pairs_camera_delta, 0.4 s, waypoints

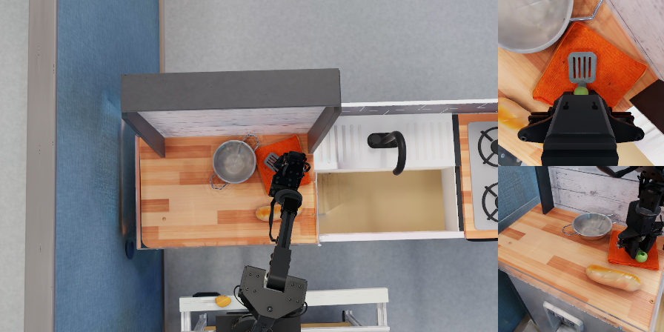R 86 18 1139, 0 8 100, 63 -77 7, 20. Camera 1156, 0 -10 -100

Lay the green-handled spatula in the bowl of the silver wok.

position x=-12 y=-8 z=-35 rotation rx=+5.4 ry=+0.2 rz=+17.2 grip=-12
